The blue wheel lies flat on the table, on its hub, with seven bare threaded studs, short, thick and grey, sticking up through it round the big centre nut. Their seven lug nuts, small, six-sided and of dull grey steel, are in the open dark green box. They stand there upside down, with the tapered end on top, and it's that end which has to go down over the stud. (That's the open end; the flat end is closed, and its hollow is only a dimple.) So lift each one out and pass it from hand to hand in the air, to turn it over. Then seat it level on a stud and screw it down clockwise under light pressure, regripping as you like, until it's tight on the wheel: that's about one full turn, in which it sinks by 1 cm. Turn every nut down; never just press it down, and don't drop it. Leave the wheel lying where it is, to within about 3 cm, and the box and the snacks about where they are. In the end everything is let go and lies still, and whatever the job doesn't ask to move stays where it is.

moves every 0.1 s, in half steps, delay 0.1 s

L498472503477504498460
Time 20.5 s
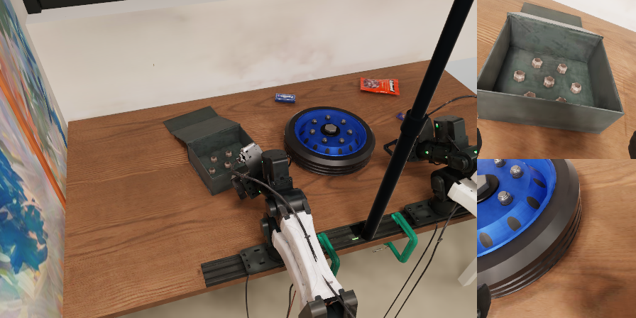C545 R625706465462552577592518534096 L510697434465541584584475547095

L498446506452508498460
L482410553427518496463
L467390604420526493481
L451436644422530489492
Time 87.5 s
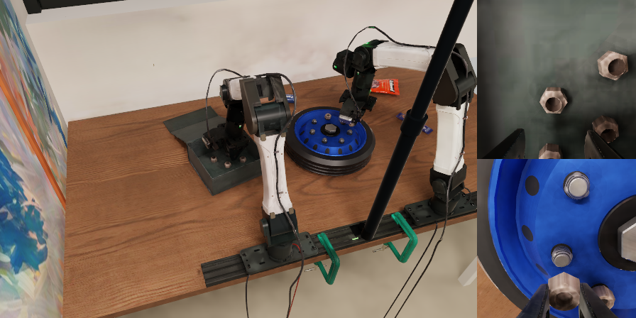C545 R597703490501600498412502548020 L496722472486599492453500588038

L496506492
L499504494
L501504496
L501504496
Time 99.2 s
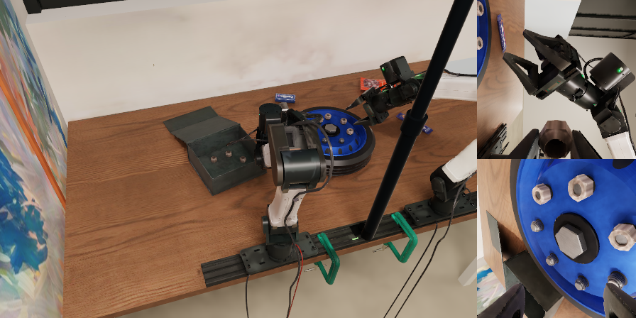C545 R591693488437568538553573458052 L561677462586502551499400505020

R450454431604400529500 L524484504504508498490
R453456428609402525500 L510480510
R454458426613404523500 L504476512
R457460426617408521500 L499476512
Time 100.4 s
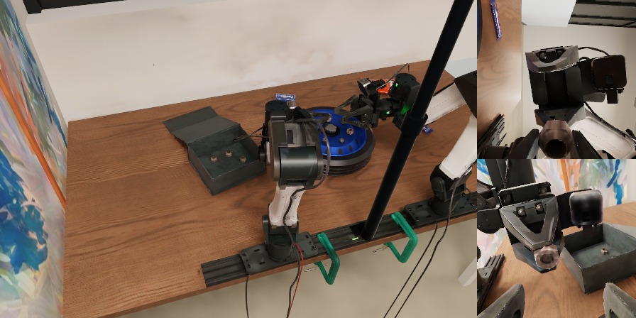C545 R575676465402500479479514597052 L566676462589501546499400505020

R491492491523484506500 L499496502
R491492496517490504500 L499496502
R491490499514492505500
R490490500514494505500
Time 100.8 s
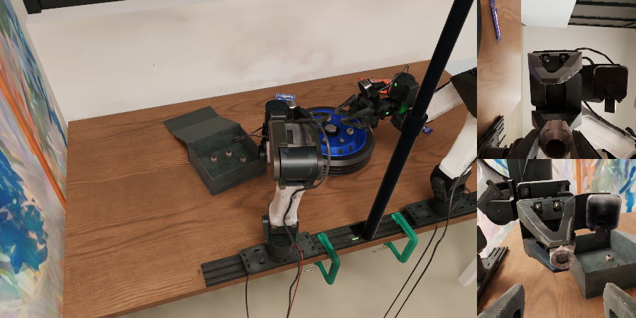C545 R575676464404500473473506596052 L566675462588501547499400504020

R490490500512494504500
R492494501509496504500
R494498501506498502500
hold
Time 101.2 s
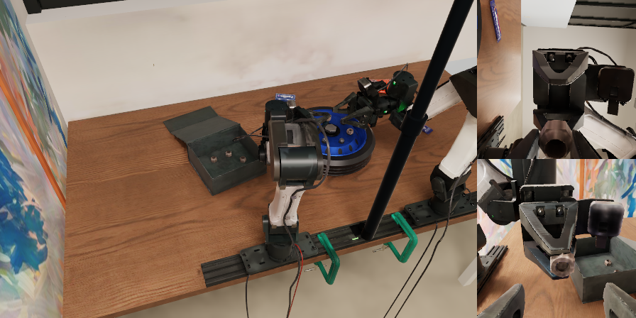C545 R574675464404500471471501596052 L566675462588501547499400504020

hold
hold
hold
hold
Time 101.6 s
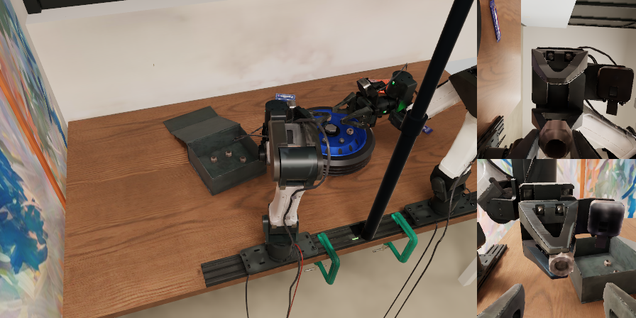C545 R574676464404500470470500596052 L566675462588501547499400504020

R485498494
R469500488 L500500500500500500504
R462498488 L500500500500500500490
R463498496 L500500500500500500493
R471498504502508501500 L500500500500500500493
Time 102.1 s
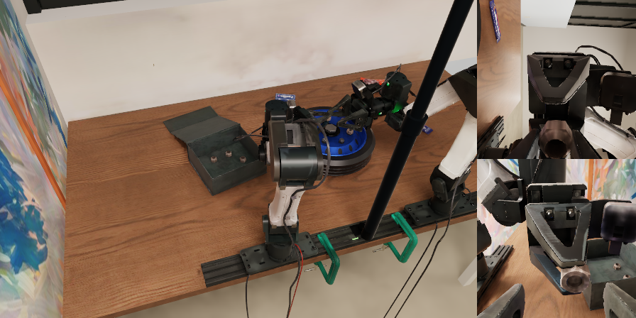C545 R570675460406500467467501594052 L566675462588501547499400504020

R477502508500508500500 L500500500500500500493
R486504510498508499500
R492506511498506499500
R495506511
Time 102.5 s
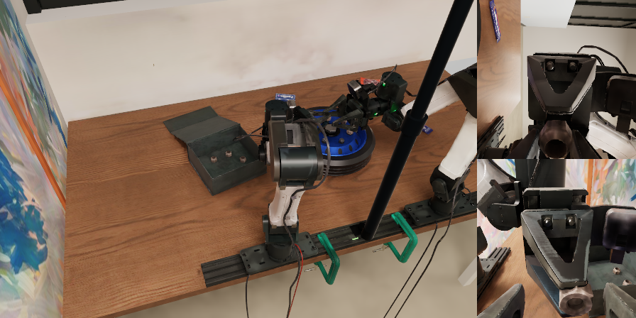C545 R566675459405500467467500595052 L566675462588501547499400504020

R496504509
R497504508
R497504508
R497504508
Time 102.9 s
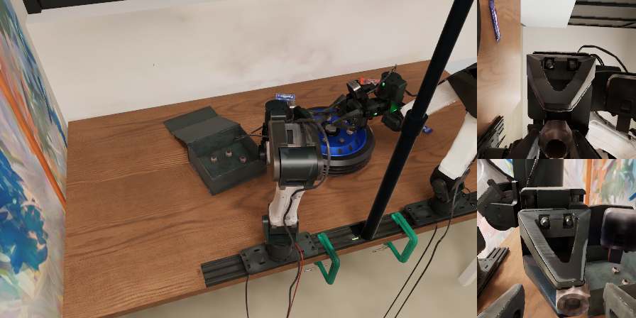C545 R566675460405500468468500595052 L566675462588501547499400504020

R498504506
hold
hold
hold
